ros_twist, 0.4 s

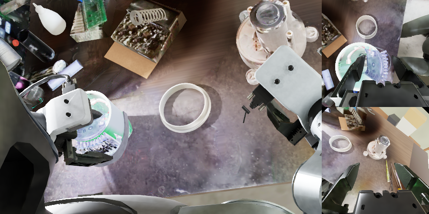R 235 -189 134, 74 28 -60, 53 -80 27, 82. L 202 113 90, 9 -52 -85, -98 -20 2, 63. Camera -27 -202 705, 38 31 -87, 0 -94 -34

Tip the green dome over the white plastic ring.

right_twist: {linear: {x: 0.000, y: 0.000, z: 0.000}, angular: {x: 0.00, y: 0.00, z: 0.00}}
right_gripper: {position: 0.082}
left_twist: {linear: {x: 0.001, y: 0.001, z: -0.001}, angular: {x: 0.00, y: 0.00, z: 0.00}}
left_gripper: {position: 0.023}
